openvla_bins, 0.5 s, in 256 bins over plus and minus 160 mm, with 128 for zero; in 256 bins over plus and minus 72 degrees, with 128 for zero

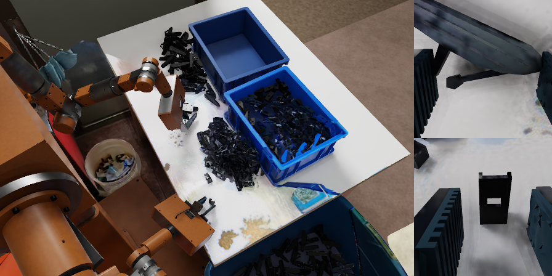R -1 204 998, 58 -28 76, 74 58 -35, 29. L -80 -55 1152, 28 52 81, -6 85 -53, 46. Camera 988, 0 -52 -86

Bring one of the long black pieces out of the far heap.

132 127 135 128 128 128 79 128 131 133 128 128 128 181
